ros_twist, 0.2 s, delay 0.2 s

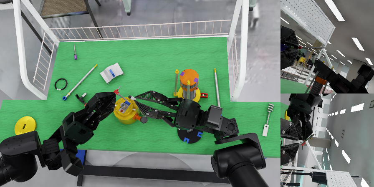R 428 -49 181, 20 95 23, 96 -24 13, 8. L 437 24 188, 64 -72 27, -16 -47 -87, 5. Camera 160 -200 874, 38 19 -91, 10 -98 -16

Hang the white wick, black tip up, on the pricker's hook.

right_twist: {linear: {x: 0.039, y: 0.038, z: 0.018}, angular: {x: 0.10, y: -0.04, z: 0.02}}
right_gripper: {position: 0.000}
left_twist: {linear: {x: 0.000, y: 0.003, z: 0.001}, angular: {x: 0.11, y: -0.11, z: 0.00}}
left_gripper: {position: 0.000}
